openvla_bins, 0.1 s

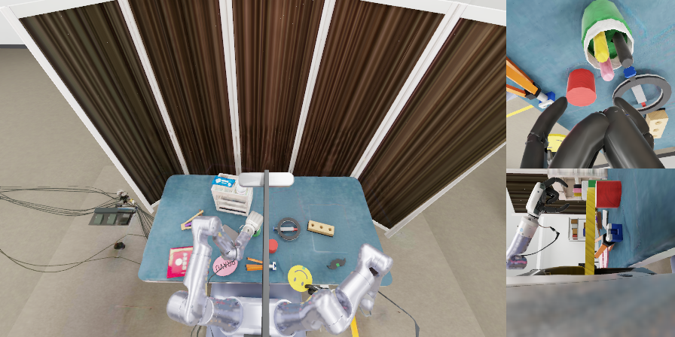R 258 592 1080, -80 -47 37, 1 62 78, 6, tips -11 100 105, -30 104 136, -31 74 86, -43 74 67, -58 71 57. L 27 326 1189, 32 68 65, 48 -71 51, 49, tips 23 90 125, 45 127 144, 34 77 77, 47 83 63, 62 81 51. Camera 1289, 0 -62 -79

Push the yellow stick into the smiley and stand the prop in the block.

128 128 128 128 128 128 0 128 128 128 128 128 128 128 128 128 128 128 128 128 128 128 124 125 129 127 123 116 100 128 129 127 128 126 128 128 128 128 128 128 128 128 128 128
